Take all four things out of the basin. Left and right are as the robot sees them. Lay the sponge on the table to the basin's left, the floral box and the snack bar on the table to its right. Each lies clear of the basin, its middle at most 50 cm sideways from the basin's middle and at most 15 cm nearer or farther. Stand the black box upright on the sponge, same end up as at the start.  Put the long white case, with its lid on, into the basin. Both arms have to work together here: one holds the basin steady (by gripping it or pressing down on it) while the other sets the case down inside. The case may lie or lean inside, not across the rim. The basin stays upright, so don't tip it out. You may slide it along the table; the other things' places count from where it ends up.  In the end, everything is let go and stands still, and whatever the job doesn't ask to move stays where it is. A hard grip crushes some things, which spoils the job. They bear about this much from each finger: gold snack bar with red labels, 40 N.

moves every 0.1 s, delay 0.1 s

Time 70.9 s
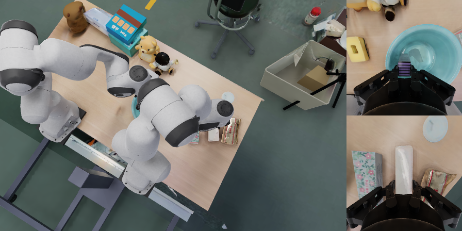C576 R553858328500600501600500501051e497701303 L468839357500600499583500444027e384696346

R497464498 L495456501
R496448501 L495440501
R493450503502502501490 L494439501
R491459503503503501490 L495444502
R489472501502503501490 L494456503
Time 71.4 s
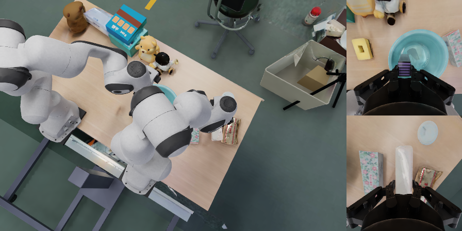C576 R556848328501600499600499503051e492697296 L468827356502600499583498444027e375694346

R488483499 L493467503
R489489498 L494475503501500503490
R491491498 L495479504501500503490
R492492498 L495483504501499503490
R493493498 L495482504501499503490
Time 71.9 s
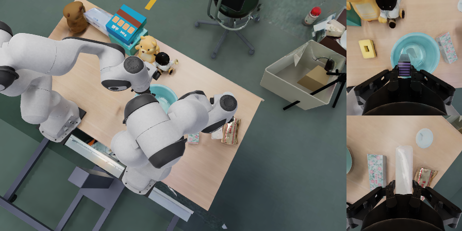C576 R555843328501600500600499502051e488695289 L468819356503600499582497443026e367693345

R493493498 L495481504501499503490
R493494498 L495480504501499503490
R493494498 L496480504501499503490
R494494498 L495483504501499503490
R495496499 L495485504501499503490
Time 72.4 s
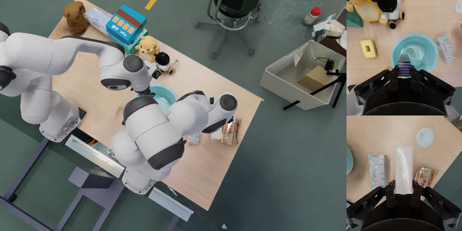C576 R554842328500600499600500501051e487695288 L468816356503600499582497443026e365693345

R497497500 L495488503501499504490
R498499501 L495489504501499504490
L495489504501499503490
L496489504501500503490
R501502500 L496490503
